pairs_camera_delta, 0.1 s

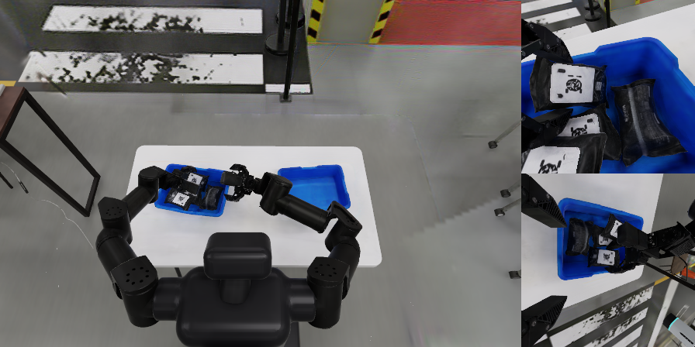R -143 35 1354, -59 -4 81, 20 -97 10, 104. L -331 25 1535, 25 1 97, -36 93 9, 76. Camera 1411, 2 -50 -87

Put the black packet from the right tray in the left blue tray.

R: position x=+0 y=+0 z=+0 | L: position x=-2 y=+2 z=+2 rotation rx=-0.4 ry=-0.2 rz=+0.0 grip=+8
